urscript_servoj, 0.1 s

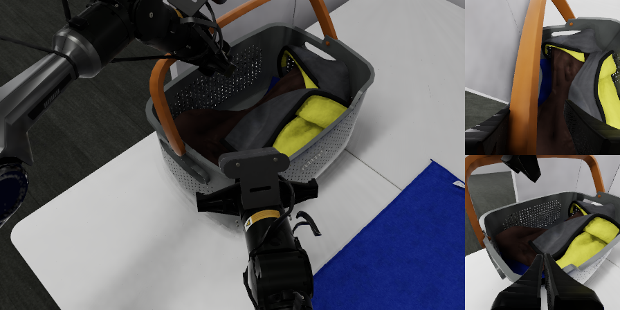R joints 52 157 -153 1 23 0, 437 280 204, 55 76 -35, 81 -59 0, 3. L joints 18 110 -104 -7 47 17, 517 450 270, 66 13 -74, 6 -99 -12, 57. Camera 140 4 769, 41 43 -80, 72 -69 0
servoj([0.9159, 2.7321, -2.6780, 0.0109, 0.4071, 0.0055]) # right
rq_move(247) # right
servoj([0.3183, 1.9129, -1.8231, -0.1250, 0.8281, 0.3043]) # left
rq_move(108) # left

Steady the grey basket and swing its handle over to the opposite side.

servoj([0.9113, 2.7839, -2.7253, 0.0108, 0.4744, -0.0018]) # right
rq_move(248) # right
servoj([0.2131, 1.9226, -1.9053, -0.0686, 0.9042, 0.2012]) # left
rq_move(111) # left
